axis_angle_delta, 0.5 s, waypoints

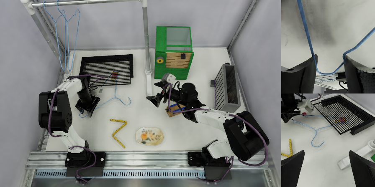R 298 -37 190, 48 87 -7, 87 -49 -1, 84. L 248 332 39, -8 3 -100, -42 -91 0, 51. Camera -174 -13 980, 50 4 -87, 0 -100 -4

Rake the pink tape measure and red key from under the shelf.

right gripper: 8.4
left position: -6.1 4.8 1.2; rotation: 0.04 0.30 -0.95 10.0; gripper: 1.1
